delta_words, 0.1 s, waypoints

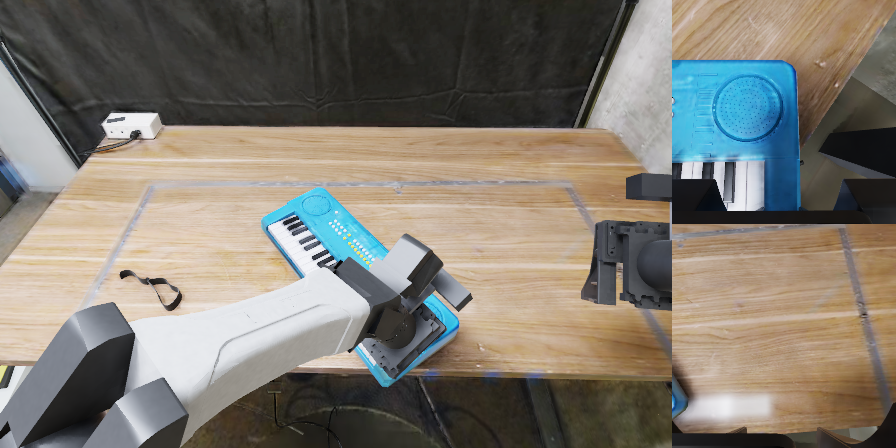R 371 447 290, 6 78 62, 99 0 -10, 61. L 80 565 256, 40 88 24, 56 -3 -83, 26. Camera 621, -1 72 69, 100 1 0

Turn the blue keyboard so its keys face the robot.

R right 0 ccw 1 close 1 L right 48 up 14 away 29 tipaway 3 ccw 9 tipright 1 close 26
